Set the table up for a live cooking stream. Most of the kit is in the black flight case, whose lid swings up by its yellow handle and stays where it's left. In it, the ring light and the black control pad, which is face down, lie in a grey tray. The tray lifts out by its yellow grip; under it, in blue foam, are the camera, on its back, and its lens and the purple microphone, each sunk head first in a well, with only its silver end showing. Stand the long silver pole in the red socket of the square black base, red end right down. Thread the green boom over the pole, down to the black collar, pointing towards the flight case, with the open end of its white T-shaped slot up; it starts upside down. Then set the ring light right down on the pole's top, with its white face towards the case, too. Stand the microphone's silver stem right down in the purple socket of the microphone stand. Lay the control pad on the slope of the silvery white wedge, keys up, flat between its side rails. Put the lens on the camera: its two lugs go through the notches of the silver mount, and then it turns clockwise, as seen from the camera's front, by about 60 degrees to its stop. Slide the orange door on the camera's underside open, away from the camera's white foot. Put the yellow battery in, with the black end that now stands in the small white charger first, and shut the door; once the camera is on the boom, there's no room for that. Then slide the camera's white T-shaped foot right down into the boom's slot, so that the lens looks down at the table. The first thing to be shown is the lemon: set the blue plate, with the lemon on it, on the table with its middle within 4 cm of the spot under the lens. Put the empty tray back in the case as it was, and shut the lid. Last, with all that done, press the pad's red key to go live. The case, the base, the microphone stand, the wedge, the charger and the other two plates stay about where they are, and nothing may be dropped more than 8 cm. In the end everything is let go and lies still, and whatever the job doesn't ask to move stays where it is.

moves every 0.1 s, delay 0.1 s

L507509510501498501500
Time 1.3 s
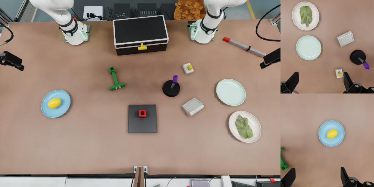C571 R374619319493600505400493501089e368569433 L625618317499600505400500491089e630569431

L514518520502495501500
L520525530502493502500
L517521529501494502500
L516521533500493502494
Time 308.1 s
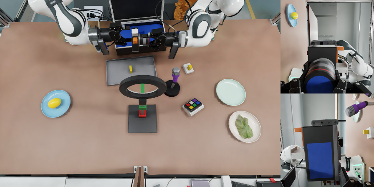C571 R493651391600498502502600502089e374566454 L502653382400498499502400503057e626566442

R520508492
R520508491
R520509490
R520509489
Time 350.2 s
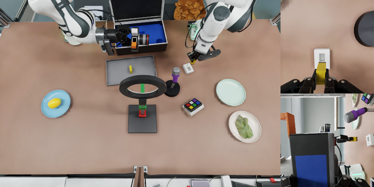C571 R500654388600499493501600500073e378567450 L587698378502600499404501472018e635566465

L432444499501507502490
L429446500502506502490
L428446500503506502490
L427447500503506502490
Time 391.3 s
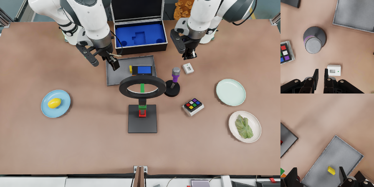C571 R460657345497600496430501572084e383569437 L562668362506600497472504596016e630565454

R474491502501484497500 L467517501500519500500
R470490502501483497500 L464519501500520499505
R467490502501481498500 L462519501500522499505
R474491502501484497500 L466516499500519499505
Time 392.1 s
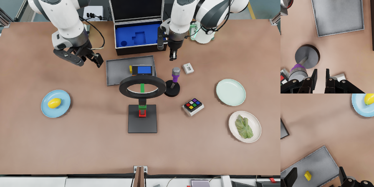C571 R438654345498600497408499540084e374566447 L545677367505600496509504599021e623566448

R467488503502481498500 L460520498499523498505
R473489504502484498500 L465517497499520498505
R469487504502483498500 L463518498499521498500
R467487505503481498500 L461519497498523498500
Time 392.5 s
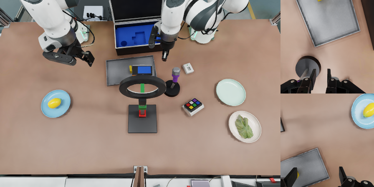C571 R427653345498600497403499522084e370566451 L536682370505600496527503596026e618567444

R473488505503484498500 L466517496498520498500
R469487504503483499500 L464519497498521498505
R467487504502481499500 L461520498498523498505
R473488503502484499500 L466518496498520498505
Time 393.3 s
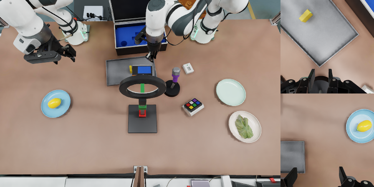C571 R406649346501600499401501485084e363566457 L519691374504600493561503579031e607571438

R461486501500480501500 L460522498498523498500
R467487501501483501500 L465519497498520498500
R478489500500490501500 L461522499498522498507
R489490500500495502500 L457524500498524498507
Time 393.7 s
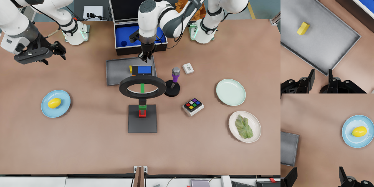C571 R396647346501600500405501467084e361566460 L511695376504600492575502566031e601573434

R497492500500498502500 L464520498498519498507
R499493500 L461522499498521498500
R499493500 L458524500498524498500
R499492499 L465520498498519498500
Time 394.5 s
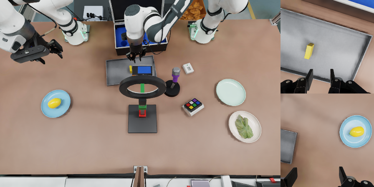C571 R394646346500600500406500465084e360566461 L494704380503600491594500535038e590581428

R502499498 L475516497498513499507
R501501498 L478515496498512499507
R500502498 L480514495499512499507
R500502498 L482514495499511499500
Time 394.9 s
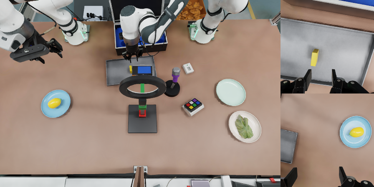C571 R394645346500600500407500464084e360566461 L488706381502599490597500524045e586584426

R500502498 L483513495499510499500
R500502498 L484513495499509499500
R500502498 L485513495499509499500
R500501498 L485513496499508499500
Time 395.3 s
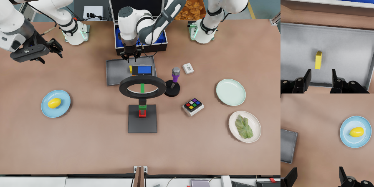C571 R394645346500600500407500464084e360566461 L485708382502599490599500517045e584586425

L488512495498507499500
L490511495498506499500
L492509495498505499500
L493508495499504499500
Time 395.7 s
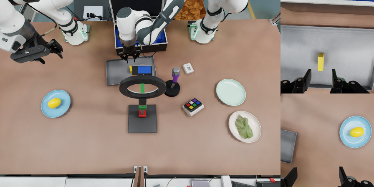C571 R394645346500600500407500464084e360566460 L483709382501599490599500514045e583587424

L493508495499503499500
L494508495499503499500
L495508496499503499500
L496507497
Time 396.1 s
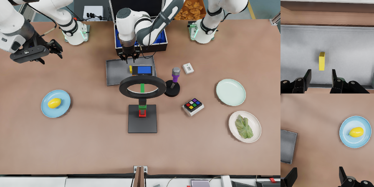C571 R394645345500600500406500465084e360566460 L482710381501599489599500511045e582588423

L497504499
hold
L500498501
L501497501
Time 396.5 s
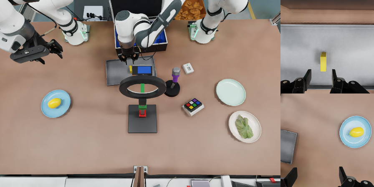C571 R394645345500600500406500465084e360566460 L481712380502599489599500510045e581590422

L502497501
L503498501
L503498500
L503498500
L503498500
L503498500
L503513499
L503526498
L503536497
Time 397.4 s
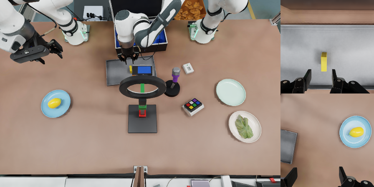C571 R394645346500600500406500465084e360566460 L482712380502599489600499510045e580591422

L500533498
L496533498
L495529498
L494526498499498502500
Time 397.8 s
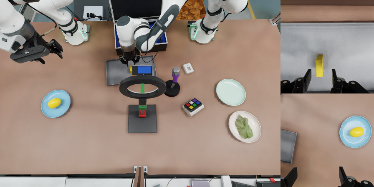C571 R394645346500600500406500465084e360566460 L483721380504599489600497509045e579593421

L494523498499498502500
L493521498499497503500
L492517498499497503500
L492516498500498503500
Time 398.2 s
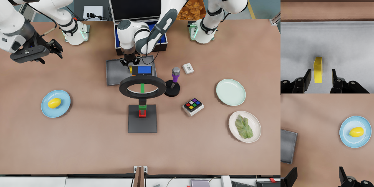C571 R394645346500600500406500465084e360566460 L484725379504599489600497509045e577595420

L493516498500498502500
L493516497500498502500
L492517497499498503500
L491514497499498503500
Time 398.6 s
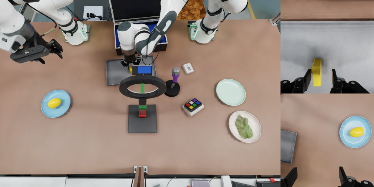C571 R394645346500600500406500465084e360566460 L484727379504599489600497509045e576596419

L491512498499498503500
L492509498500498502500
L492508498500497502500
L492507498500497502500
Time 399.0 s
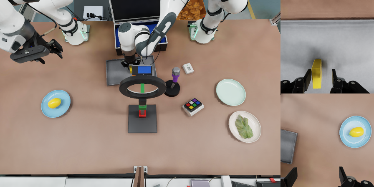C571 R394645346500600500406500465084e360566460 L484729379504599489600497508045e576597419

L492507498500497502500
L493507499500498502500
L494506499
L497504500
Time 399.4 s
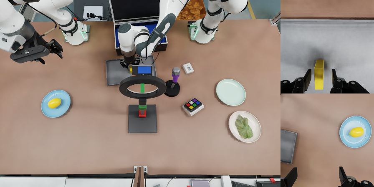C571 R394645346500600500406500465084e360566460 L482730379503599489599499511045e575598419

L498501499
L500498500
L501497500
L501498500
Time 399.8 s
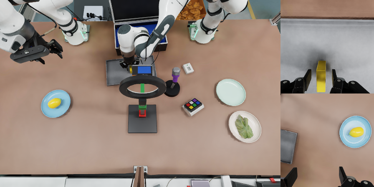C571 R394645346500600500406500465084e360566460 L481731379502599489599499511045e575599418

L502498500
L502498500
L502498500
L502498501
L502498501
L502498501
L502498501500500500460
L502498501500500500460
L502499501500500500460
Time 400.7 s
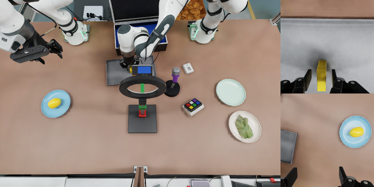C571 R394645346500600500406500465084e360566460 L481731378502599489599499511036e575599418

L502500501500500500471
L502500501500500500483
L502500501500500500483
L502500501500500500483
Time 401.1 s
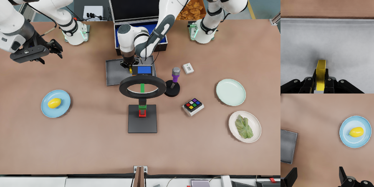C571 R394645346500600500406500465084e360566460 L481730378502599489599499511017e575599418

L502500501
L502500501
hold
hold
hold
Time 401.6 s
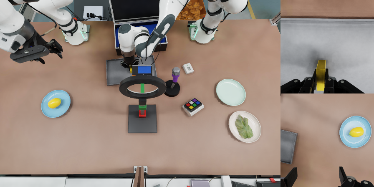C571 R394645346500600500406500465084e360566460 L482730379502599489599499511017e575598419

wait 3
L499476501
L499453503
L499430505
L501415509
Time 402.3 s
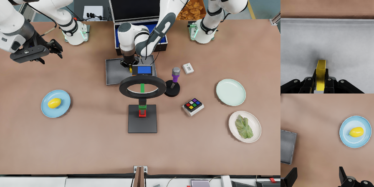C571 R394645346500600500406500465084e360566460 L481726378501599487599500511017e576596420

L503411514
L505414516
L510440528504501499490
L513464539504502499490
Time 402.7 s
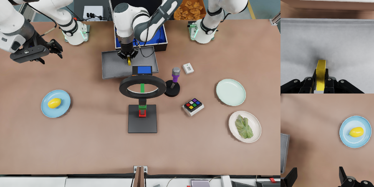C571 R394645346500600500406500465084e360566460 L481701380502599485599500513017e583586426

L514484544505502499490
L514495549505502500490
L513497550504500500490
L511496552503500501490
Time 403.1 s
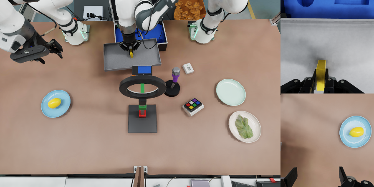C571 R394645346500600500406500465084e360566460 L486697393503599486599498511017e589580432

L506493541503500502490
L506491541503500502490
L506491542503500502490
L507491546503500502490
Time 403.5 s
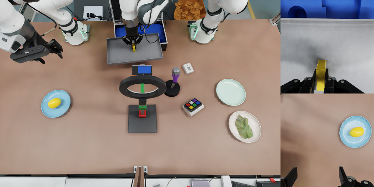C571 R394645346500600500406500465084e360566460 L490697405504599487599497510017e592577436

L504491539503500502490
L505491541502500503490
L505491542502500503490
L507492547503499503490
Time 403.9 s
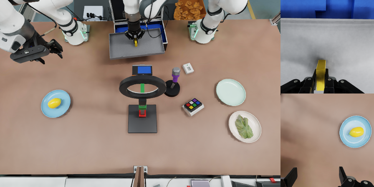C571 R394645346500600500406500465084e360566460 L492698415504599487599497510017e595575440

L505491539503499502490
L505490541502500502490
L504490542502500502490
L505491548503500502490
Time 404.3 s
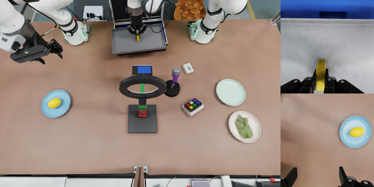C571 R394645346500600500406500465084e360566460 L496698428504599487599497510017e598572445

L503490540503500502490
L503493539503500502490
L502495535502500503490
L501497534502500503490
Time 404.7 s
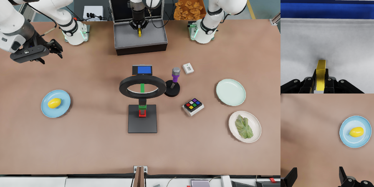C571 R394645346500600500406500465084e360566460 L500699438504599487599497510017e600571448

L500497533502500502490
L498494525502500502490
L495496516502500502490
L493498509502500502490
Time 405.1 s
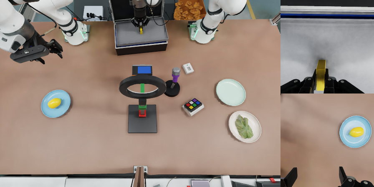C571 R394645346500600500406500465084e360566460 L502702445504599487599497510017e600571450

L492500506502500502490
L491502505502500502490
L490503504502500502490
L488504504
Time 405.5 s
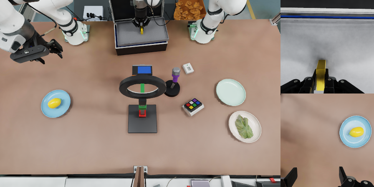C571 R394645346500600500406500465084e360566460 L503703446504599488599498511017e600571450

L487505503
L486504503
L486502503
L486499502
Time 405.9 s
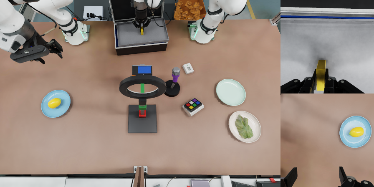C571 R394645346500600500406500465084e360566460 L503706446504599488599498511017e600571449

L486497502
L487497502
L487497502
L489498502
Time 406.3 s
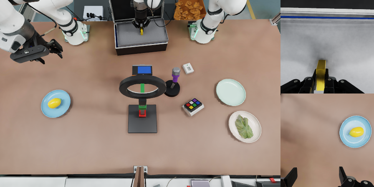C571 R394645346500600500406500465084e360566460 L502706446503599489599499511017e599571449

L492498502
L496499502
hold
hold
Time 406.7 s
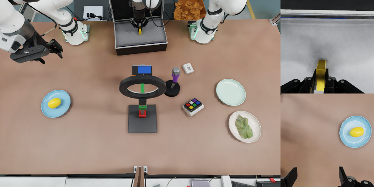C571 R394645346500600500406500465084e360566460 L499705447502599489599500511017e598572448

L502499500
L502499500
L502499500
L502499500
L502499499
L502499499
L502499499
hold
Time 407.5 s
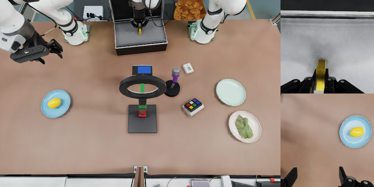C571 R394645346500600500406500465084e360566460 L500705447502599489599499511017e598572448

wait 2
L500500499
L500502499
L501504499
L501506500
L501508500
L501510500
L501512500
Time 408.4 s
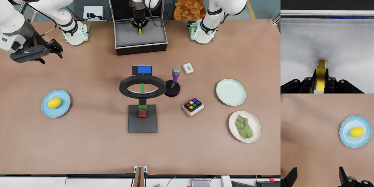C571 R394645346500600500406500465084e360566460 L500706447502599489600499510017e597572448

L500513501
L500512501
L499510501
L498508500
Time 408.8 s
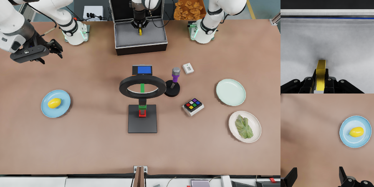C571 R394645346500600500406500465084e360566460 L500707447503599489600498509017e597573448

L498508500
L498508500
L498507500
L498507501
L498505501
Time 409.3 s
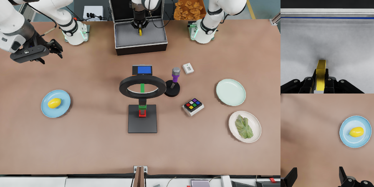C571 R394645346500600500406500465084e360566460 L500708446503599489600498509017e596573447

L500505501
L502503501
L503500501
L503500501
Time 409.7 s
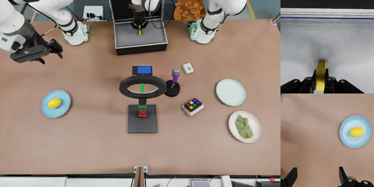C571 R394645346500600500406500465084e360566460 L499709447501599489599500510017e595573447

L503500501
L503500501
L503500501
L503500501
L503500501
L503500501
L503500501
L503500501500500499528
L503500501500500499528
L503500501500500499528
L501499500500500500519
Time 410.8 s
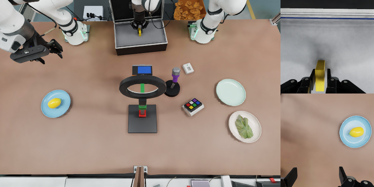C571 R394645346500600500406500465084e360566460 L500710447502599489599499510032e595573447

L498497498500500501506
L497496497
L497496497
L497496497
L497496498
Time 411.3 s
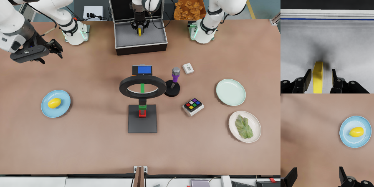C571 R394645346500600500406500465084e360566460 L500710447503599489599499510045e595573447

L497497498
L498498499
hold
hold
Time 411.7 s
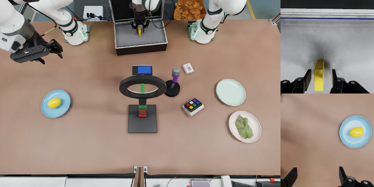C571 R394645346500600500406500465084e360566460 L500709447502599489599499510045e596573447

hold
hold
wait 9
L500482502
L500463504
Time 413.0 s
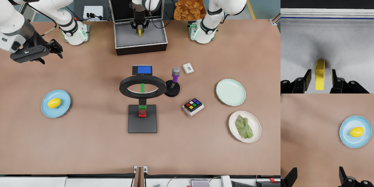C571 R394645346500600500406500465084e360566460 L500709447501599489599500510045e597573448

L500444507
L502431507
L504426509
L505427510
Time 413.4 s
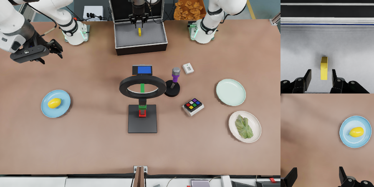C571 R394645346500600500406500465084e360566460 L498696449500600490600501510045e602570451

L505430511
L504433512
L504434513499499498500
L503435514
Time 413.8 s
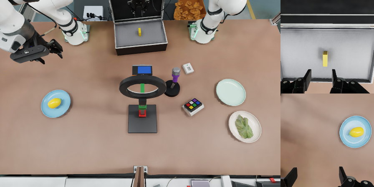C571 R394645346500600500406500465084e360566460 L498673452500599488600501510045e612567457

L502436516
L502438517
L502443517
L502446517
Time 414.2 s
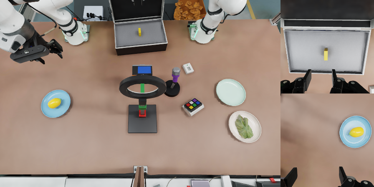C571 R394645346500600500406500465084e360566460 L498657455500599487599501510045e616567459

L502443520
L502439524500500498500
L500440536
L499444546499499498500
